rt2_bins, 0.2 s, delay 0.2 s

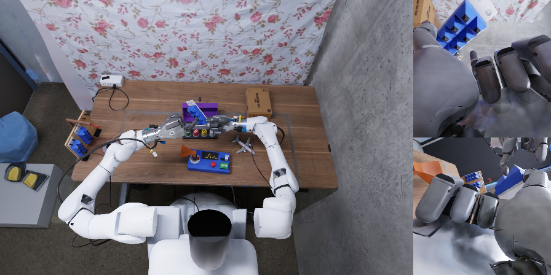R 513 5 286, -54 74 40, -32 -62 72, 50, tips -63 -135 230, -62 -198 232, -21 -142 134, -1 -145 130, 17 -145 120. L 497 80 331, 91 -34 -23, -10 -74 67, 65, tips -85 130 217, -85 210 216, -35 150 115, -16 152 116, 7 158 113. Camera -142 16 1306, 49 -2 -87, 0 -100 2

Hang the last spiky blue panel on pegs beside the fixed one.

0 130 130 130 132 131 131 242 128 128 128 128 128 128 128 128 128 128 128 128 128 128 128 129 124 130 127 127 126 71 128 128 128 128 128 128 128 128 128 128 128 128 128 128 128
